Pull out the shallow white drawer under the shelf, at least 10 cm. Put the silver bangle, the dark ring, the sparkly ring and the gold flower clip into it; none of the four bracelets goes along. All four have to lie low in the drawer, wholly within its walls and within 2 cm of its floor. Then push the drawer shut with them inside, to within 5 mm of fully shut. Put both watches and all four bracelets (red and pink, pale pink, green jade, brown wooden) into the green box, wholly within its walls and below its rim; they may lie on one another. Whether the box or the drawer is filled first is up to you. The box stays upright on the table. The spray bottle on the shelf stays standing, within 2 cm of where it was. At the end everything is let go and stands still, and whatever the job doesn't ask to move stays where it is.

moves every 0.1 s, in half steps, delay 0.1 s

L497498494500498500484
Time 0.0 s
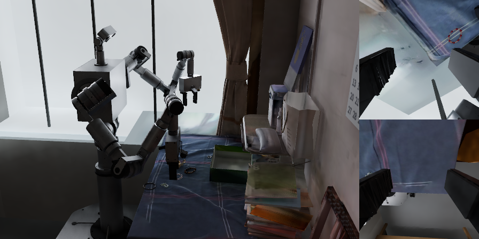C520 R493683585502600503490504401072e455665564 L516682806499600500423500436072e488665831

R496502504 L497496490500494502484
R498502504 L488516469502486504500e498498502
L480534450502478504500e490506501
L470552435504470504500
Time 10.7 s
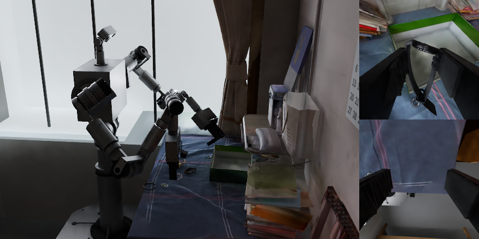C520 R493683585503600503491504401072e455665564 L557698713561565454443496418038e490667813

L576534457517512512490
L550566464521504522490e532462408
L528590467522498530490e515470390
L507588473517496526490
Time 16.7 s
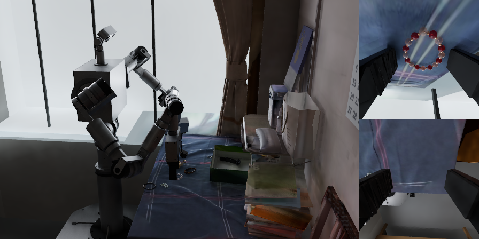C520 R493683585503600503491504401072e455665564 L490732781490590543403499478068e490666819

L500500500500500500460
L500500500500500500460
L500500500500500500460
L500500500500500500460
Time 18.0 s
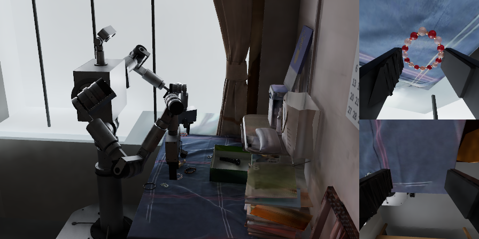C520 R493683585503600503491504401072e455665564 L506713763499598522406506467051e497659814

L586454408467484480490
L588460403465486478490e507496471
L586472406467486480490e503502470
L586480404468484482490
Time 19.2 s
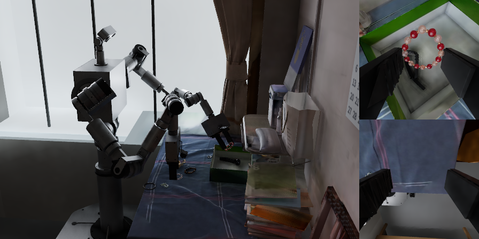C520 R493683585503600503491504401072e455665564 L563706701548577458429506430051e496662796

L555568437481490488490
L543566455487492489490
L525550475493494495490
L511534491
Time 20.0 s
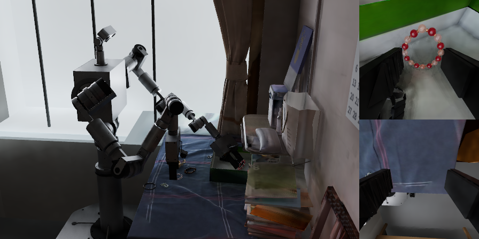C520 R493683585503600503491504401072e455665564 L577725685559564451436500423051e488664778

hold
R499496510500498500463 L500498500498500500514
R499492522500496498463 L500498500498500500513
R498504557500492496489 L495486507500500500509
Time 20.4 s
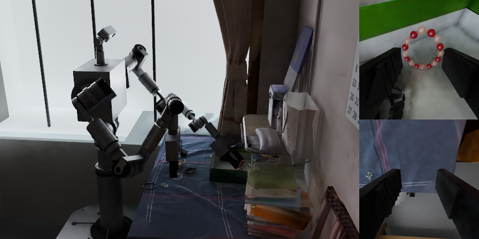C520 R493682586503600503492503400041e456665565 L577725684559563450436499423059e488665779

R498516587502486496500e514514537 L491474511
R498526609501482494500e513518545 L480450535505498506500
R496532619499480492500 L467432560507496509500e529494577
R494536625501480494500 L457432583508492513500e528492585
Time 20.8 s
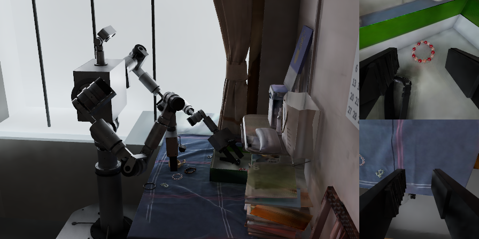C520 R492686606506600504502504400035e459668574 L573716690558566453437500422064e490665786

R494536625501480494500 L451436600510492517500
R494536625499478494500e509514563 L448450609512490521500
R496536621499480494500e509510559 L448454609512490521500
R496536623501480494500 L444462611515490522500
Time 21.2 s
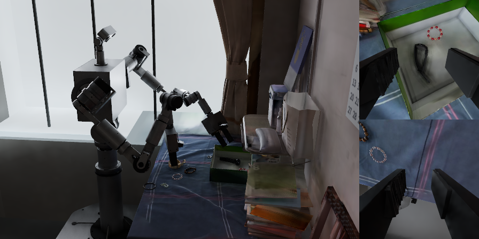C520 R492694633511599505517503402035e461673590 L562704712551578463443498418064e495663803

R494534623501478494500 L446466611515490522500
R494536623499478492500 L445472615513490523500
R494536625501480492500 L442478611512490521500e493500545
R494536623501480494500 L453492596512490517500e488506538
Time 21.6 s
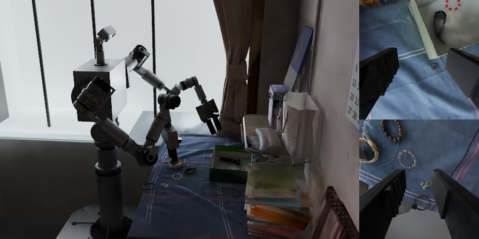C520 R491701656515599508531503405035e461675603 L551699734540588475449498414064e496661813

R494536623499478494500 L461504579508492515500
R494538620499480494500 L477514549505496509500
R494540620501480494500 L490520521
R493538597500484496500 L497512508
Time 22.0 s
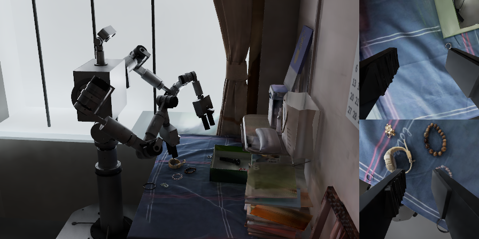C520 R491711687519597511546501411035e460674620 L542699751531594483454499411064e494662821

R495534575500488496500 L498502504
R497528545500494496500
R496524521
R497512510
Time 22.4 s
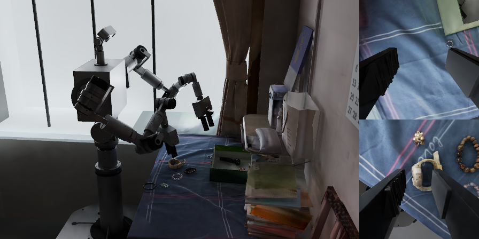C520 R490717701521597513553500415035e458673628 L542700752530594483454499411064e493663822

hold
hold
hold
R498506498500492500500
R494512499500484502500
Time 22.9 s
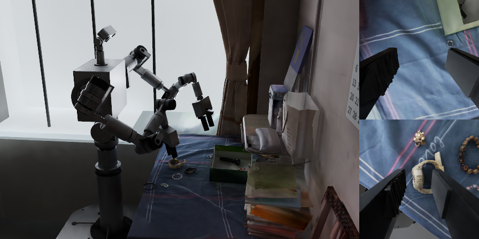C520 R490719701521597513554499416035e458673628 L542700752530594483454499411064e493663822

R496526498500488502500
R498538498
R498538496
R498532498
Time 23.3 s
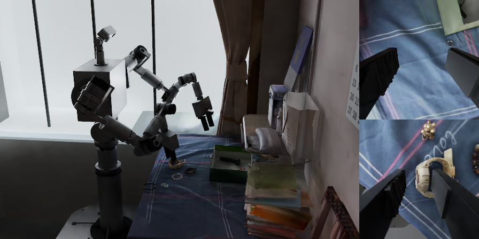C520 R489724702519597515560501420035e457675626 L542700752530594483454499411064e493663822

R500522498
R500512498e509498491
R498506500500500500465e513494492
R500502500500498498465
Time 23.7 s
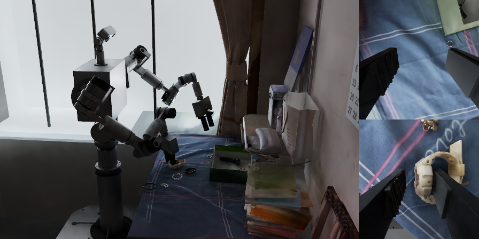C520 R488729702519597515560501420026e456676625 L542700752531594483454499411064e493663822

R500500500500498500485
R500500500500500500485
R500500500500500500485
hold
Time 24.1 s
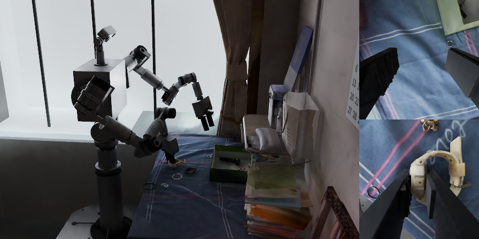C520 R488729702519597515560500420016e457675624 L542700752531594483454499411064e493663822

R504486498
R508472497
R527450491502504496490
R546430483503506494490
R571426474503506494490
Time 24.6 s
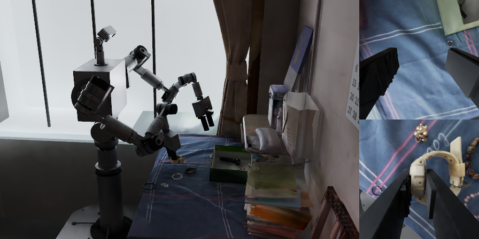C520 R492721700521597515559500419016e461673624 L542700752531594483454499411064e493663822

R589426466505508491490
R600438460507510489490
R606452456505510489490
R610466455505510489490e518484482
